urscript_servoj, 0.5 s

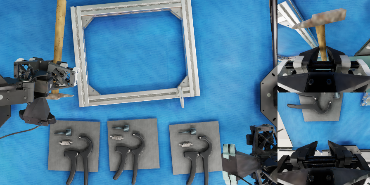R joints 43 -18 51 0 58 39, -139 -307 100, 1 0 -100, 100 6 1, 37. L joints 6 -10 49 28 49 89, 99 218 81, 36 -4 -93, 18 98 2, 22. Camera 1 -3 836, 2 -1 -100, -2 -100 1
servoj([0.7441, -0.3184, 0.8837, -0.0042, 1.0113, 0.6771]) # right
rq_move(105) # right
servoj([0.1120, -0.1670, 0.8580, 0.4862, 0.8471, 1.5505]) # left
rq_move(168) # left

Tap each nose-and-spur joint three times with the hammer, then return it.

rq_move(106) # right
servoj([0.2075, -0.0100, 0.8757, 0.3801, 0.8331, 1.6963]) # left
rq_move(255) # left
